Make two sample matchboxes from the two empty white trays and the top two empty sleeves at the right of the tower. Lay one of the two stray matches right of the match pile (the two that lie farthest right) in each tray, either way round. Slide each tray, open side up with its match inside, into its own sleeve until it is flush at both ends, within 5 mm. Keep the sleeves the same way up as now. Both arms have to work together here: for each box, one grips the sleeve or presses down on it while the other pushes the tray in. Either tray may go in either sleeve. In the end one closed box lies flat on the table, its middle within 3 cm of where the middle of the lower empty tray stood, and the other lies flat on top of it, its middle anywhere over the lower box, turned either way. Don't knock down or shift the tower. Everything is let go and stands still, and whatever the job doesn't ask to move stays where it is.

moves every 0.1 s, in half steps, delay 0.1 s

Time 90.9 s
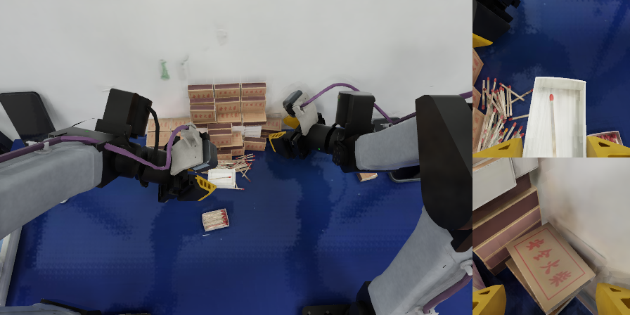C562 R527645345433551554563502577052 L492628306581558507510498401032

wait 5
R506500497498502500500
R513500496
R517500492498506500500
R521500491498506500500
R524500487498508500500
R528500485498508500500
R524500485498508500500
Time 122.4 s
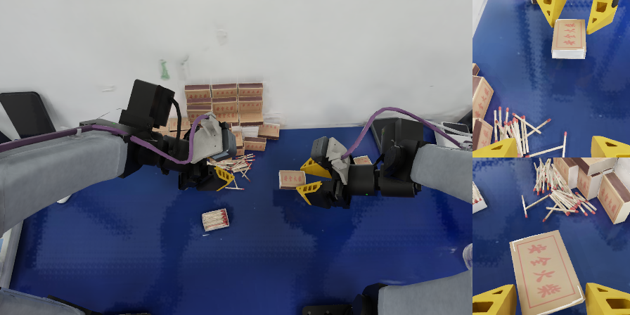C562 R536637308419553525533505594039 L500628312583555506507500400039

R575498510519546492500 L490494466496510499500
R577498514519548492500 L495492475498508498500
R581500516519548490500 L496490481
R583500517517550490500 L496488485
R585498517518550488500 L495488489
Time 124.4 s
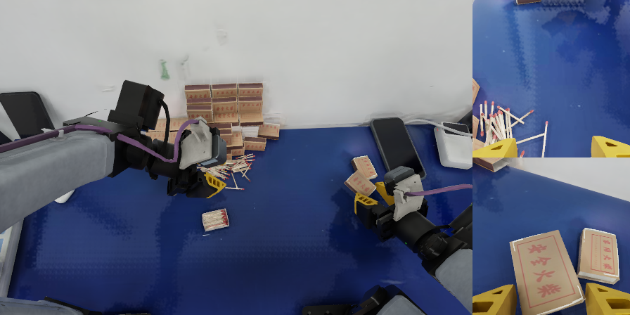C562 R569639305466546582590491542039 L497626307584555501503498400039

R533494508506512485500
R533494508504512484500
R533494508504510486500
R527494508504508486500
R519496506503506490500
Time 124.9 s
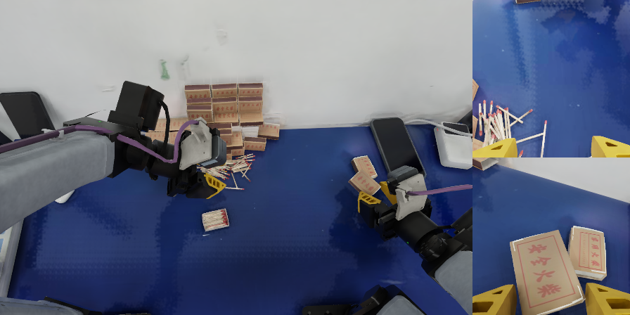C562 R571638305471547583591488539039 L497627307584555501503498400039

R511496505503502492500
R506498503
hold
hold
hold
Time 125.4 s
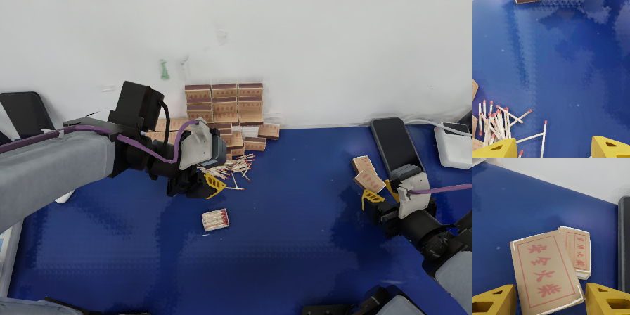C562 R573638306474547585592484537039 L497627307584555501503498400039

hold
R504502517498496504500
R510502532497492506500
R518500549495490505500
R526490564498488504500
R526486566500486502500
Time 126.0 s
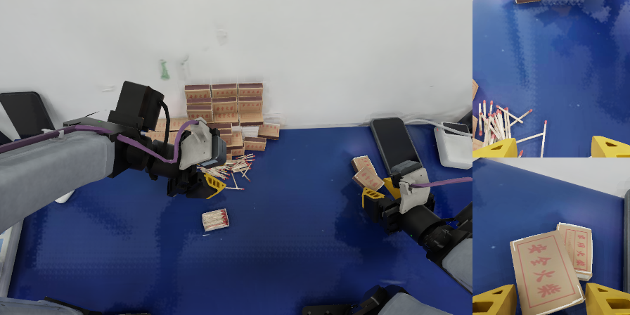C562 R575640309470549582591490540039 L497627307584555501503498400039

R524490564498488504500
R513498544497490506500
R501506524495494507500
R495514509493496509500
R493516507493496509500
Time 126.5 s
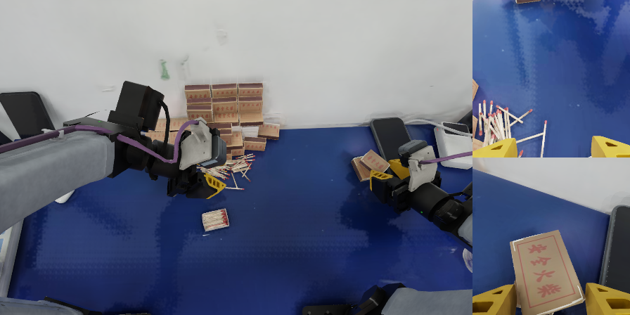C562 R579640317466549580589491544039 L497627307584555501503498400039

R495516507493496509500
R495514509493496509500
R497510510495496507500
R497510510495496507500
R495508509495496507500
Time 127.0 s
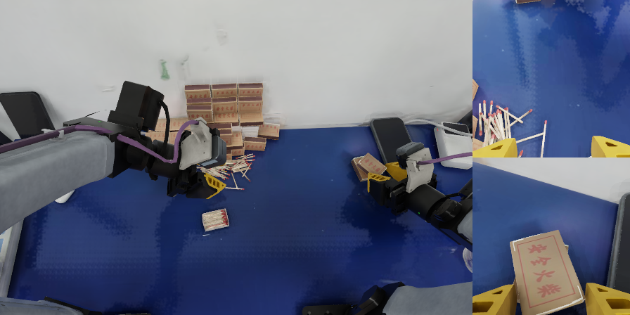C562 R579643317464551578590496544039 L497627307584555501503498400039

R495506509495496505500
R495504509497496506514
R495502507497496506512
R495502507497496506507
R495500509498496504500
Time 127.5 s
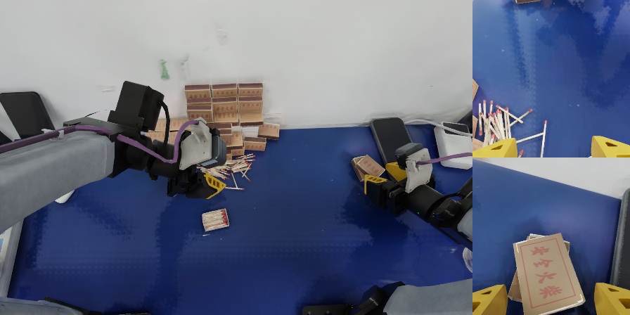C562 R579644317463551578590497544050 L497627307584555501503498400039

R495500507498496504500
R493502505498496504500
R497490494500500500500
R500478486504504497500
R502456482507504495500
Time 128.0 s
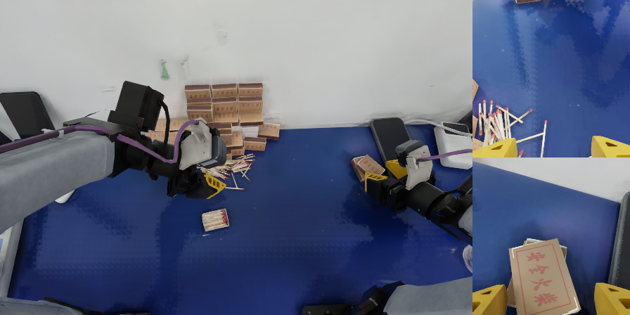C562 R579643318463552577589497545050 L497627307584555501503498400039

R503438480507504495500
R498436482498500504500
R494438487491494511500
R495454491493494511500
R490474487495494507500
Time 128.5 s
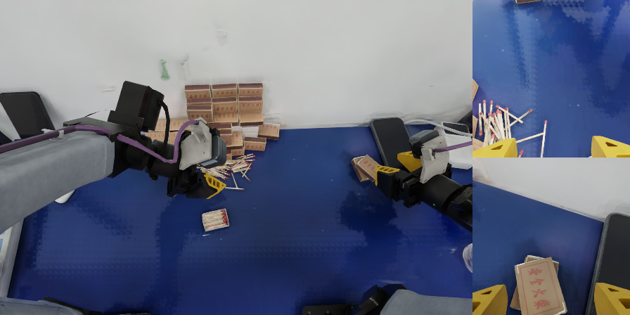C562 R581632318464552578589496544050 L497627307584555501503498400039

R484490482497496508500
R490490487
R495486493
R499484496508498499500
R498484498508498497500
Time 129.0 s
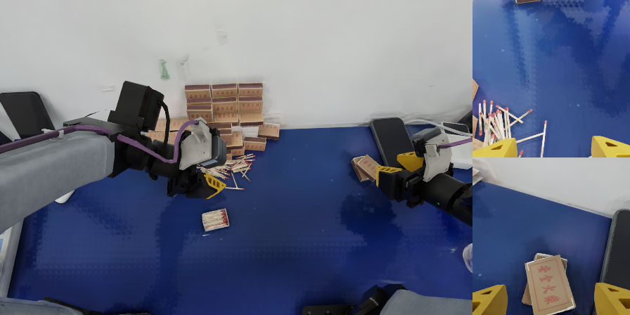C562 R579632316461553575589501545050 L497627307584555501503498400039

R498488500506498499500
R496496499
hold
hold
hold
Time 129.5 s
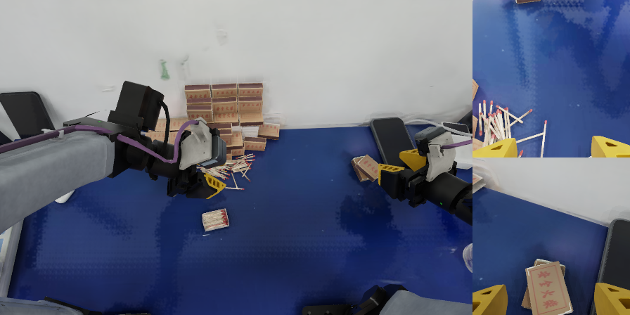C562 R579630317461551577589499546050 L497627307584555501503498400039

R500504498
R500504498
R500504498
R498504498
hold
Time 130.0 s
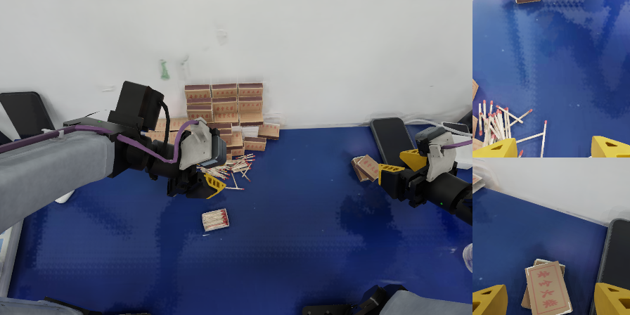C562 R580630317461551577589499546050 L497627307584555501503498400039

hold
hold
hold
hold
hold
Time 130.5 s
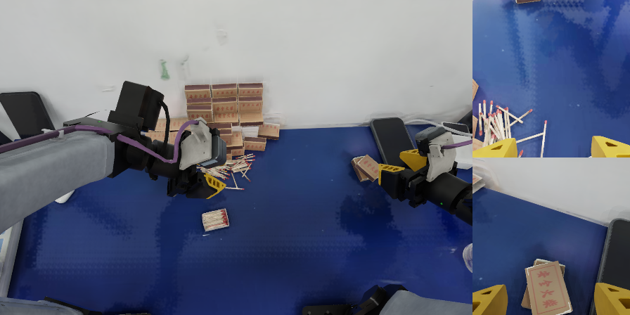C562 R580630316461551577589499546050 L497627307584555501503498400039

hold
hold
hold
hold
hold
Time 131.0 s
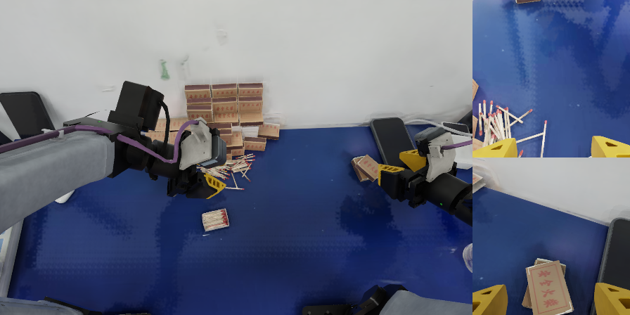C562 R579630316461551577589499546050 L497627307584555501503498400039

done
